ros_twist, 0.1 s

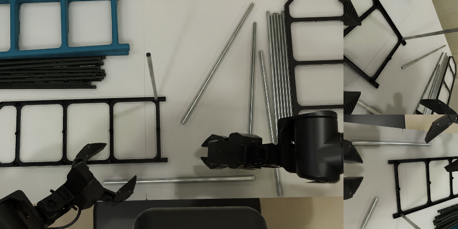R 238 -73 95, 7 48 -87, 100 -8 3, 26. L 228 146 67, 52 -56 -64, -74 -67 -1, 108. Camera 158 21 1156, 17 0 -99, -2 -100 0

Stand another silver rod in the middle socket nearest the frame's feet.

right_twist: {linear: {x: -0.126, y: -0.038, z: -0.033}, angular: {x: -0.96, y: 0.11, z: 0.04}}
right_gripper: {position: 0.027}
left_twist: {linear: {x: 0.000, y: 0.000, z: 0.000}, angular: {x: 0.00, y: 0.00, z: 0.00}}
left_gripper: {position: 0.108}
